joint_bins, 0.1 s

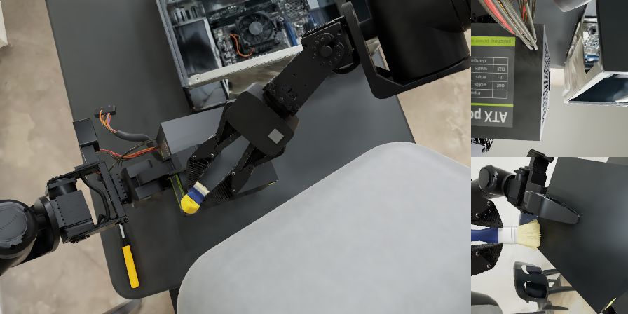R joints 55 -145 -38 -126 118 17 -25, 225 71 314, -38 74 -55, -83 -54 -15, 20. L joints -42 71 -81 -115 129 25 -15, 291 32 185, 14 -95 -28, 2 -28 96, 89. Camera 154 41 883, 18 -5 -98, -29 -96 0

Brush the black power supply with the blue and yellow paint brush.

128 131 131 128 131 129 127 0 128 128 128 128 128 128 128 134
